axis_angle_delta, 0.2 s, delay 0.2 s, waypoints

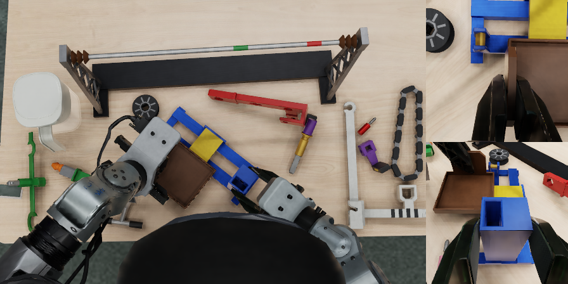R 184 -30 78, 55 72 -43, 80 -61 0, 37. L 226 106 42, 39 -31 -87, -61 -79 0, 6. Camera 109 20 821, 18 0 -98, 2 -100 0

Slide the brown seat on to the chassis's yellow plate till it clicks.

right position: -0.1 -0.2 -0.5; rotation: -0.55 0.74 -0.38 2.4; gripper: 0.0
left position: 0.6 -0.5 0.1; rotation: -0.66 -0.60 0.45 0.3; gripper: 0.0
